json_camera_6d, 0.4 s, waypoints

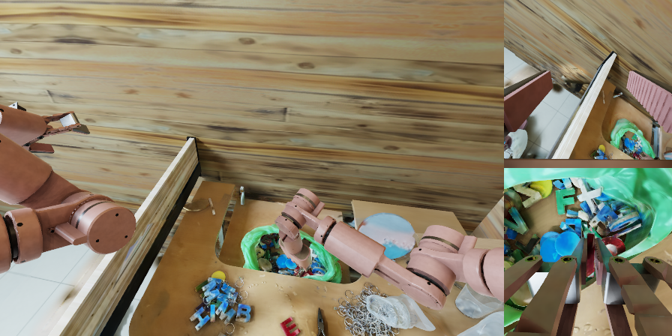R 160 316 786, 25 57 78, 72 42 -54, 8. L -410 -64 540, 0 0 100, 88 -47 0, 81. Base. Camera 743, 0 -79 -61
{"right": {"position": [0.160, 0.316, 0.786], "rotation": [0.642, -0.704, 0.304, 0.724, 0.424, -0.544], "gripper": 0.008}, "left": {"position": [-0.410, -0.064, 0.540], "rotation": [-0.472, -0.882, 0.004, 0.882, -0.472, 0.000], "gripper": 0.081}, "base": [0.000, 0.000, 0.000]}

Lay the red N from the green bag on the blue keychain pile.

{"right": {"position": [0.149, 0.262, 0.728], "rotation": [0.641, -0.706, 0.303, 0.724, 0.423, -0.545], "gripper": 0.001}, "left": {"position": [-0.411, -0.064, 0.540], "rotation": [-0.473, -0.881, 0.003, 0.881, -0.473, 0.000], "gripper": 0.081}, "base": [0.000, 0.000, 0.001]}
